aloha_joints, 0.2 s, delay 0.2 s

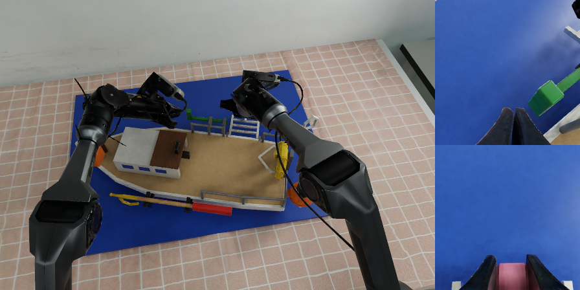R joints 21 138 -120 -22 55 49, 560 -168 56, 44 -16 -88, -33 -94 0, 18. L joints -12 143 -134 -44 59 60, 558 32 104, 30 -65 -70, -86 -50 9, 0. Camera 14 24 779, 53 -10 -84, -19 -98 0
[-0.208, 2.499, -2.335, -0.767, 1.026, 1.045, 0.00, 0.370, 2.406, -2.096, -0.377, 0.965, 0.848, 0.18]

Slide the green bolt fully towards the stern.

[-0.208, 2.499, -2.335, -0.767, 1.026, 1.045, 0.00, 0.419, 2.238, -1.952, -0.454, 0.955, 0.929, 0.00]
